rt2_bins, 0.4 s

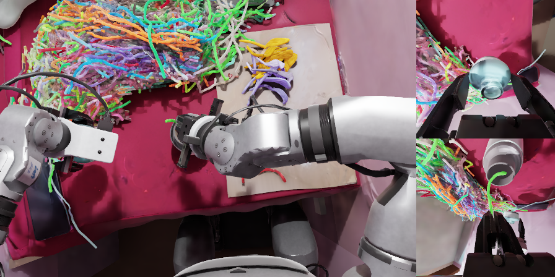R 265 73 172, 41 53 -74, -89 41 -20, 4. L 253 257 133, -1 1 -100, -96 29 1, 67. Camera 156 -17 718, 14 8 -99, -10 -99 -10

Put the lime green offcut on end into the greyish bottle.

0 129 134 128 137 123 127 254 128 128 128 128 128 128 80
